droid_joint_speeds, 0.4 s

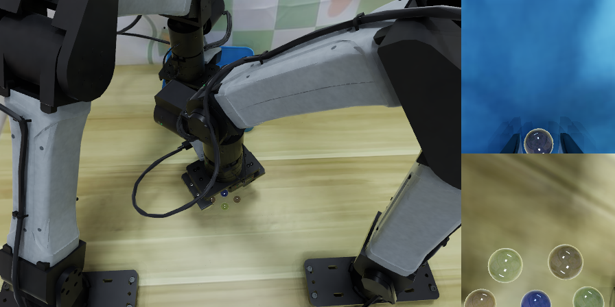R joints 53 99 54 -46 0 24, 163 -9 16, -1 -1 -100, 49 -87 0, 76. L joints -26 126 96 -60 0 -4, 371 46 22, -2 1 -100, -38 -92 0, 20. Camera -87 6 548, 53 -5 -85, -6 -100 2

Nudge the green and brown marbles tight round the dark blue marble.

[0.00, 0.00, 0.00, 0.00, 0.00, 0.00, 0.44, 0.00, 0.00, 0.00, 0.00, 0.00, 0.00, 0.70]
